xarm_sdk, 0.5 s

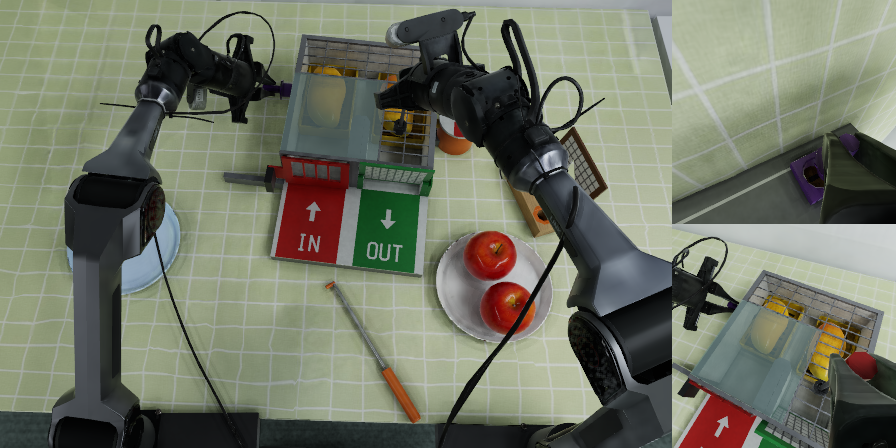R 470 -85 234, 66 26 -70, 36 -93 -1, 18. L 587 147 45, 38 -46 -80, 89 -6 45, 14. Camera -6 0 850, 38 2 -92, 4 -100 0
right.set_servo_cartesian([469.5, -85.4, 233.7, -178.9, -45.3, 20.2])
right.set_gripper_position(150)
left.set_servo_cartesian([587.1, 147.4, 44.6, 150.7, 22.9, 73.9])
left.set_gripper_position(116)

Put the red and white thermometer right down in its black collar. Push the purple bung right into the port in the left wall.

right.set_servo_cartesian([469.8, -84.8, 195.8, -178.9, -45.3, 20.2])
right.set_gripper_position(120)
left.set_servo_cartesian([581.4, 154.7, 38.7, 151.8, 24.1, 72.3])
left.set_gripper_position(0)
